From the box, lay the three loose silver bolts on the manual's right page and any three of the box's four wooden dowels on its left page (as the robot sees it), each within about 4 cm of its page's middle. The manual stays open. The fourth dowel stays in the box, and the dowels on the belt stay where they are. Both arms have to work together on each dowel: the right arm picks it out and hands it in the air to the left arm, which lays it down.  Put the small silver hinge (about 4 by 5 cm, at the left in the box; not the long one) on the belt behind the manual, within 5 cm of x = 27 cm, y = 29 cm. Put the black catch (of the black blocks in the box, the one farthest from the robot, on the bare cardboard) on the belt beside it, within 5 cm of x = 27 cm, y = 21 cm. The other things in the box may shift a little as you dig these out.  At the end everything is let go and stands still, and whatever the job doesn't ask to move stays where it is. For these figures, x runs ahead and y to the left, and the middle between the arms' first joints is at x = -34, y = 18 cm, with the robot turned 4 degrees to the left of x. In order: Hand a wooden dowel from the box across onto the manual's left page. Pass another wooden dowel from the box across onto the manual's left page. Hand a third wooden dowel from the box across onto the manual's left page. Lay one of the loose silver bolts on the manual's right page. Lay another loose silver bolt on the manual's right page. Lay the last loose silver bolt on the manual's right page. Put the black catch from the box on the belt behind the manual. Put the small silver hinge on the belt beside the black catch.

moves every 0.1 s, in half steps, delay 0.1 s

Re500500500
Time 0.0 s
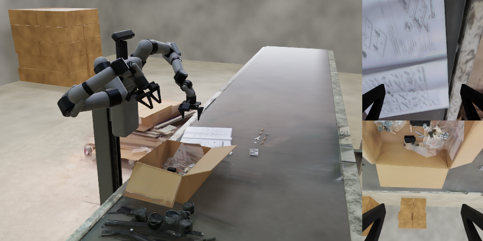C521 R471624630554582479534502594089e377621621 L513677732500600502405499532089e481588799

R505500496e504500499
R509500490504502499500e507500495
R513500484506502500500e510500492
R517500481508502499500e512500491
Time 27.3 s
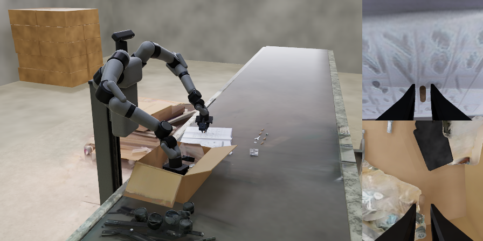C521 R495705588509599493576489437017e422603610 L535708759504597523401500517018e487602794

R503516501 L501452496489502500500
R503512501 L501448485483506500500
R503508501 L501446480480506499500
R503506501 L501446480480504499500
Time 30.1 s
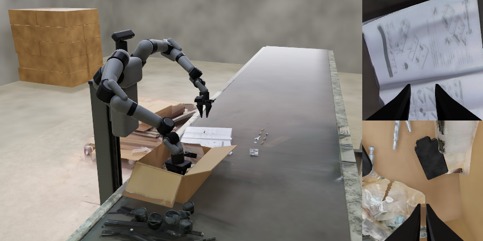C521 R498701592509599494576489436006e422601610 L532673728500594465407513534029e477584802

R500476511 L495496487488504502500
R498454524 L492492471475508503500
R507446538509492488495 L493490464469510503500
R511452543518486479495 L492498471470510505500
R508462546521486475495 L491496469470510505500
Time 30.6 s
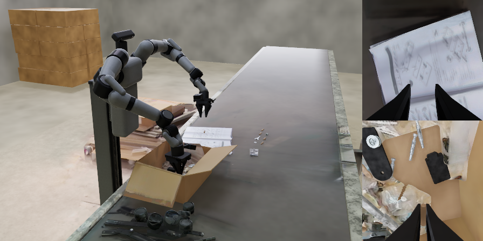C521 R498693599513599500578490439003e419596610 L530670721496586449409518538029e477585803

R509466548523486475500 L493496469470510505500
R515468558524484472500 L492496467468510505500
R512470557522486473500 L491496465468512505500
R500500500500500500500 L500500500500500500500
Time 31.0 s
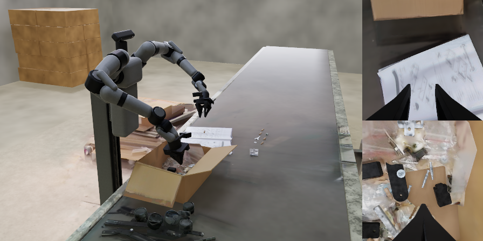C521 R500686611528594519583486445000e412591609 L528668715489573432412524540029e478588803

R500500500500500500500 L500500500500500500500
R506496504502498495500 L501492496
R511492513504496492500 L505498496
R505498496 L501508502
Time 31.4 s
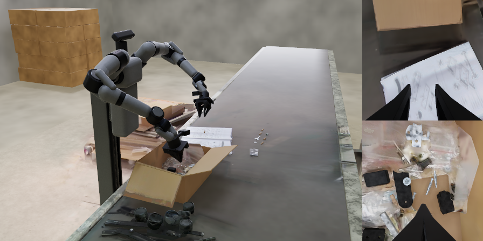C521 R499686613529593521583487446000e410591609 L528667714488571430412526541029e478589803

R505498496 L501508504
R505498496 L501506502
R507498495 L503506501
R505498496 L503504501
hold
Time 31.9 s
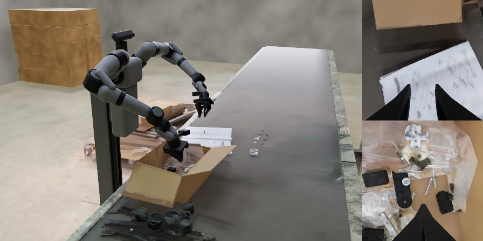C521 R500685613530593521583486446000e410591609 L528668714488571430412525541029e478589803

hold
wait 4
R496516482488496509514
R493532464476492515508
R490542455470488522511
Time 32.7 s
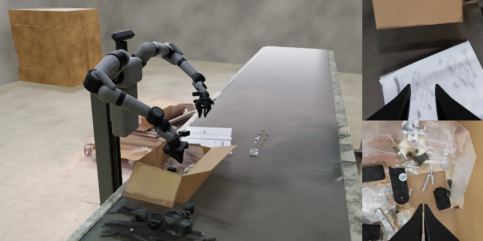C521 R499687609528595516584484448005e411591609 L528668714488571430412525540029e478589803

R492542467471486521500
R496526482484492514500
R496522484485494512500
R496524476481494513500
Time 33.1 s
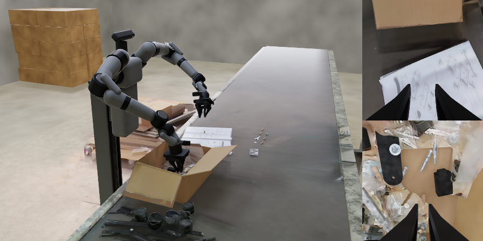C521 R498693602516599501589486457012e416595609 L528668714488571430412525540029e478589803

R494526477484494514500
R497518491489494510500
R498516494494496506514
R499518498498498505514
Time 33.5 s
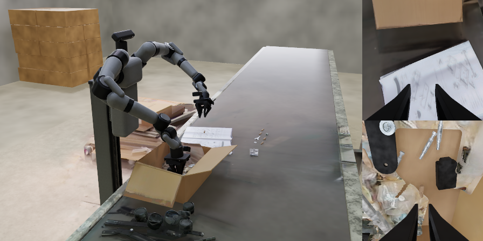C521 R497697598510599491591487461015e419598610 L528668714488571430412525540029e478589803

R497518497499500504508
R497518503
R499516504499498503500
R503514501
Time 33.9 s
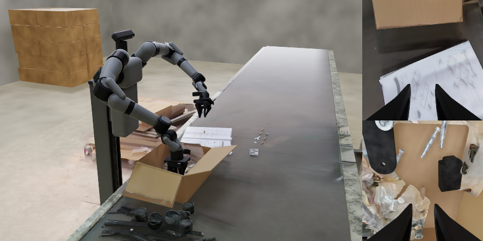C521 R497700597509599490592488461025e420599610 L528668714488571430412525540029e478589803

R503514501
R498514501
R500508500
R504502501
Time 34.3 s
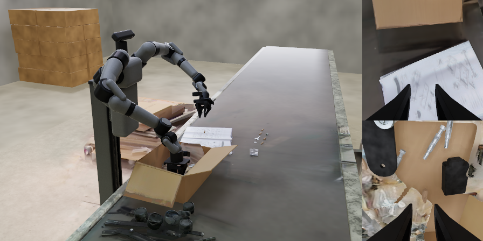C521 R496703597507599490592489462025e420601610 L528668714488571430412525540029e478589803

R507500502
R505500502
R503500503
hold
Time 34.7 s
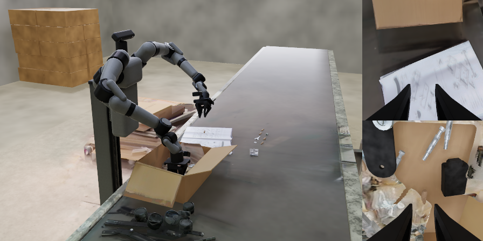C521 R497703597508599490592489462025e421601610 L528668714488571430412525540029e478589803

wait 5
R502510499506506504491
R506518498512512509491
R504524501517514511494
R502528510519514510500
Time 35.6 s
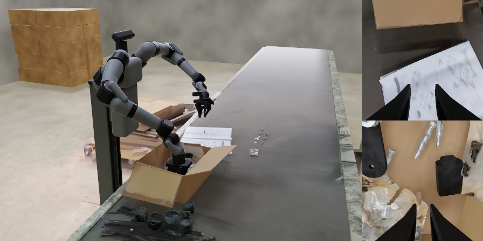C521 R498704595505600493590492458016e423603610 L528668714488571430412525540029e478589803

R498528511514508508500
R497524510506502504500
R495518508
R497514503
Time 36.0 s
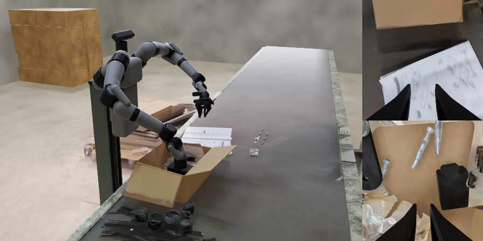C521 R498709597501600499588498453016e426607611 L528668714488571430412525540029e478589803

R497510499
R497508499
R498504501503500501484
R499504503503500501484
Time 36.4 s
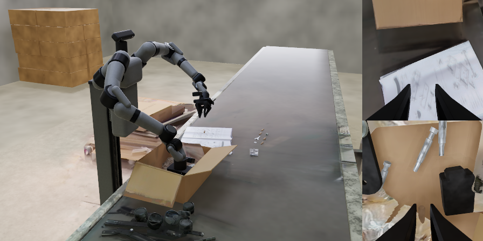C521 R498710597501600499588499453011e426608611 L528668714488571430412525540029e478589803

R498504501500500500495
R494506500501502502493
R496502499500502500493
R496504499500500500493
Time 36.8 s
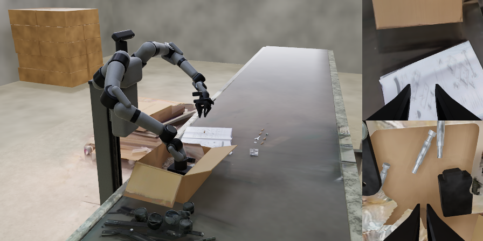C521 R499710597501600500588499453007e426608611 L528668714488571430412525540029e478589803

R500502506
R505498513
R505486513
R505474515
R506460511
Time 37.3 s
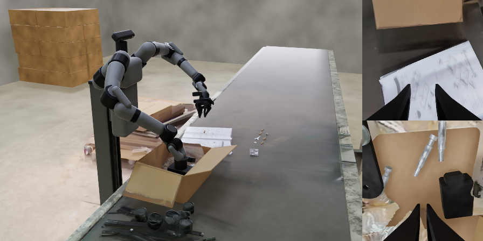C521 R499710599501600500588499453007e426608611 L528668714488571430412525540029e478589803

R506446500
R498462494
R497484499
R495498504
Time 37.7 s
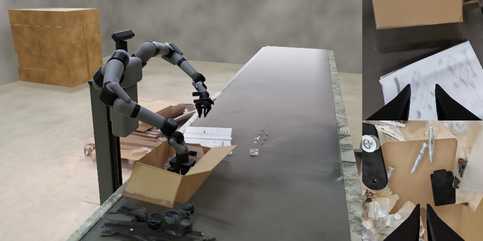C521 R501703599503600499589497454007e425604611 L528668714488571430412525540029e478589803

R494498506
R494498506
R496498506
R496498501
R498498501
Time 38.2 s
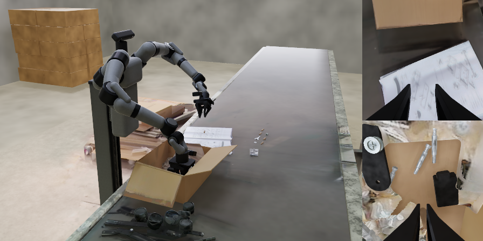C521 R500703600502600500589498454007e425604611 L528668714488571430412525540029e479590803

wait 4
R496474508 L496498489492504501507
R495450515 L494494477482506502507
R503438525507496491494 L489494470478508504505
R506442528515494484494 L489494470478508504500
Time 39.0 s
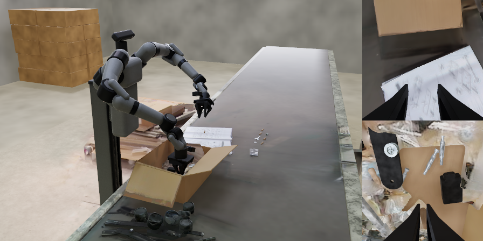C521 R499697603501600502589500454007e422600610 L527667712485566426413527541034e480592803

R507456538522492477494 L491492469475508503500
R513462542523492475494 L491490469475508503500
R514466550525490474494 L491492469476508504500
R511470553526490473494 L491492469475508503500
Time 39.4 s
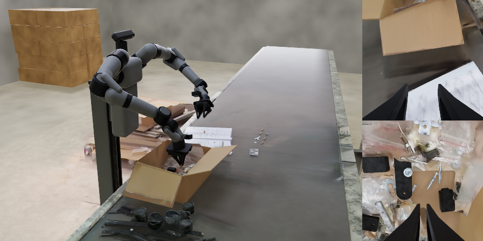C521 R500688613514597518591494459007e416594609 L526666706479553418415533542035e482598801

R512468551526490473494 L489492470475508503500
R512468551525490474494 L486494469476508504500
R515466552525490474494 L488492468476508504500
R515468554526490473494 L488492468476510504500
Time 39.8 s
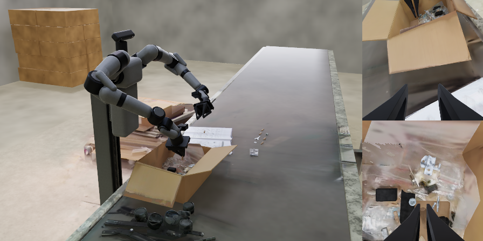C521 R502682625528588538592486464007e411592609 L524664700475538411417538540035e484606799

R515468552526492473494 L487492471476510504500
R514468555526492473494 L487492471476510504500
R514466557526490473494 L487492471476510504500
R515464554526490473494 L486492469476510504500
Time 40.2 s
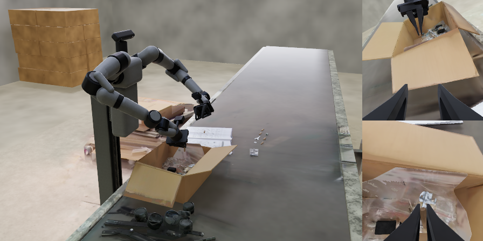C521 R504676637539573556592476468007e409593609 L523662694468523408419543539035e486615795

R514466555526490473494 L485492469477510502500
R514466555526492473494 L485492469477510502500
R514468557529492475494 L487492471478508504500
R517466558529490475494 L486492469478508504500
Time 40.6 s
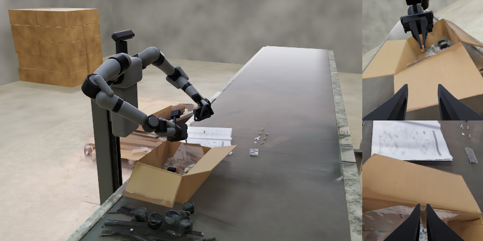C521 R505669647545554571589467469007e409597609 L521661689462508408420548537035e488624790

R519466557528490473494 L483494466485506501500
R517468553528492473494 L484494461490504502500
R514482531517496483494 L489494476
R510486528514498486494 L490496478
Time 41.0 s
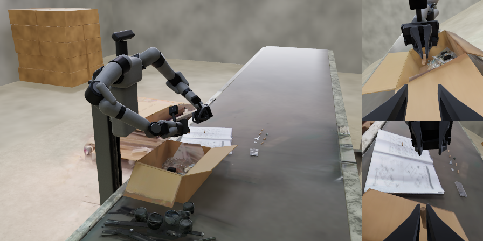C521 R507662659546532583585458469007e411604608 L518659682458498409421550535035e488630785

R512478528515496484494 L490500478
R512478534517494483494 L489500476
R509490520511498490494 L489496481
R507492514507500491494 L492496484
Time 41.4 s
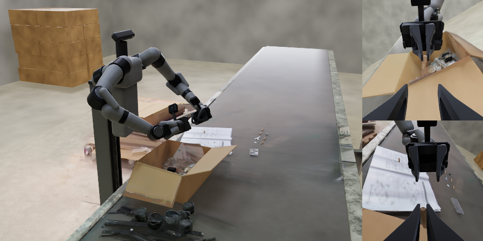C521 R508659665545520587583454468007e413609609 L517660679459498409421550535035e488631784

R509490512509498490494 L493498486
R507490514509498490494 L490498484
R507494512507498491494 L491496486
R504494511505498492494 L493498488
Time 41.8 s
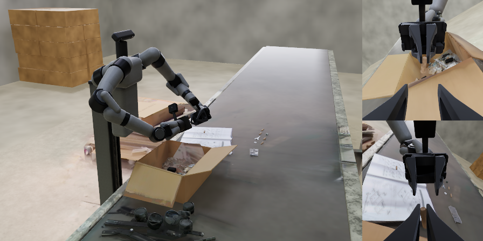C521 R509657668544513589581452466007e414612609 L516660677459498409420550535035e488632783

R507494508504500492494 L493498488
R507494508504500494494 L494498489
R507494508506500494494 L494498489
R506494506506498494494 L494498489
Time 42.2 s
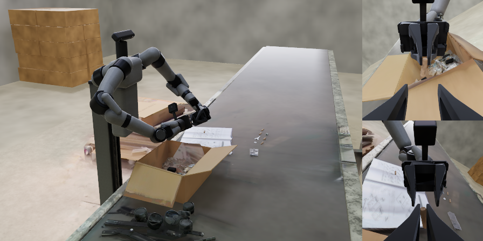C521 R509655670544509590580451466007e415614610 L515660675459498409420549535035e488632782

R504498501 L493498492
R504498499 L494496496
L497498497
hold
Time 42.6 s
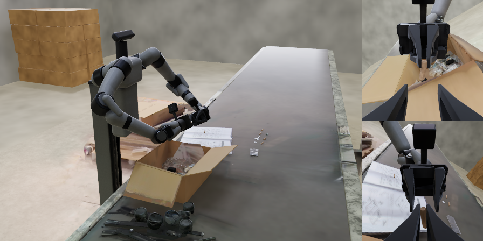C521 R510655671543506590580450465007e416616610 L514660674459498409420550535035e488632782

hold
hold
hold
hold
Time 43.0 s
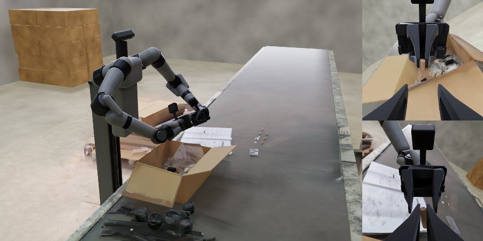C521 R510655671543506590579450465007e416616610 L514660674459498409420549535035e488632782

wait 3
L497496492
L497494486
L496492482
L497492486
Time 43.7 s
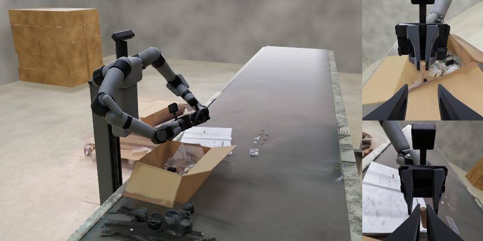C521 R510655671543505590579450465007e416616610 L514659672459498409420549535035e489632782

L496494489497502499487
L496498489498502501487
L494498489498500501492
L497502491
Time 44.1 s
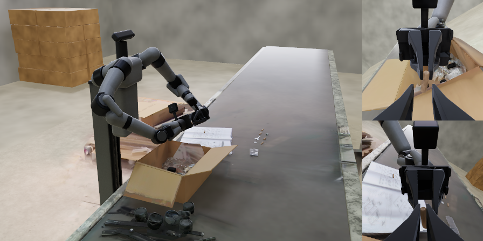C521 R510655671543505590579450465007e416616610 L513658670458497409421550535021e489633780

L497504492
L496500495
L497500497
L499500498500502500479
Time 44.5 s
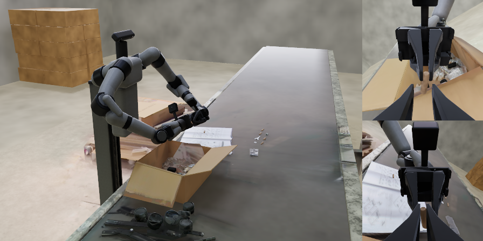C521 R510655671543505590579450465007e416616610 L512658669459497409420550535021e489633780

L499502498500502500479
L499500498500500500492
R499502503 L500498500500500500495
L500500500500500500495
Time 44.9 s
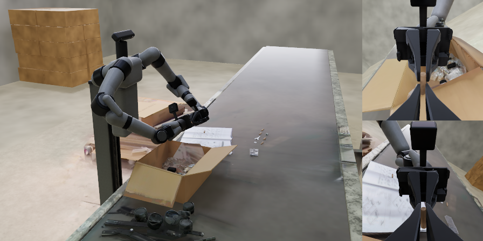C521 R510655670544505590579450465006e416616610 L512659669458497409421550535006e489633780

L500500500500500500495
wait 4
R499500503500500500520
R498500501500500500520
R500500500498500501515
hold
hold
